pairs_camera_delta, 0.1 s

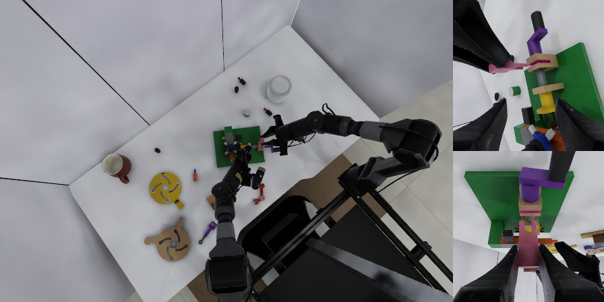R 143 -39 924, -65 22 73, 13 97 -19, 21. L 77 13 924, 39 -57 73, -12 75 65, 52. Camera 1022, 0 -20 -98

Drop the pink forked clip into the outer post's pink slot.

R: position x=+3 y=+2 z=+6 rotation rx=-1.0 ry=+0.7 rz=+0.4 grip=-11 | L: rotation rx=+0.0 ry=+0.0 rz=+0.1 grip=-1
